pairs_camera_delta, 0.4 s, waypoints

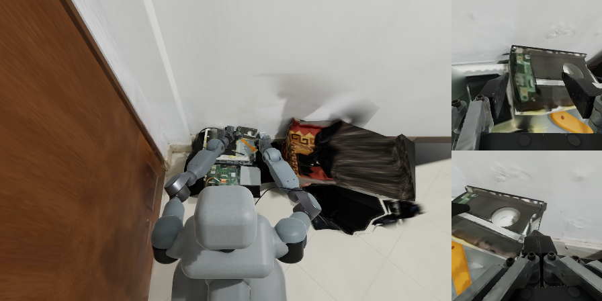R 209 -97 1629, -17 -44 88, 98 -18 10, 0. L 91 -122 1630, 51 -35 78, 86 14 -50, 65. Camera 1631, -2 -47 -88

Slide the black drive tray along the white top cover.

R: position x=-8 y=-1 z=-2 rotation rx=-0.1 ry=-0.7 rz=-0.3 | L: position x=+8 y=+1 z=-4 rotation rx=+0.0 ry=+0.5 rz=+0.3 grip=-1
